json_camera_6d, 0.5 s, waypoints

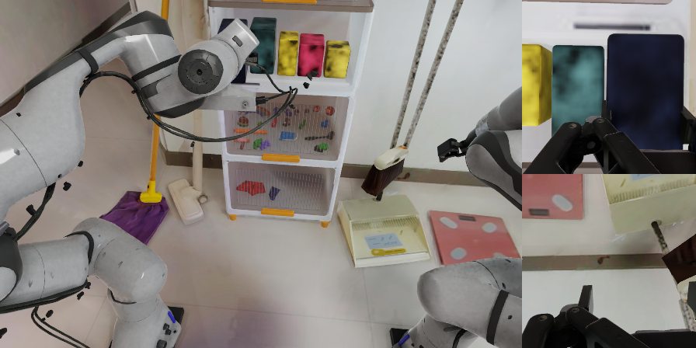R 529 -37 941, 4 32 95, -100 -6 6, 88. L -70 -294 868, 8 -39 92, -100 -6 6, 60. Camera 1002, 1 -75 -66
{"right": {"position": [0.529, -0.037, 0.941], "rotation": [-0.074, 0.947, -0.314, -0.997, -0.059, 0.057], "gripper": 0.088}, "left": {"position": [-0.070, -0.294, 0.868], "rotation": [-0.031, 0.920, 0.391, -0.997, -0.058, 0.058], "gripper": 0.060}}

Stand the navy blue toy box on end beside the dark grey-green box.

{"right": {"position": [0.529, -0.037, 0.941], "rotation": [-0.074, 0.947, -0.314, -0.997, -0.059, 0.057], "gripper": 0.089}, "left": {"position": [-0.071, -0.294, 0.877], "rotation": [-0.025, 0.918, 0.396, -0.996, -0.059, 0.073], "gripper": 0.020}}
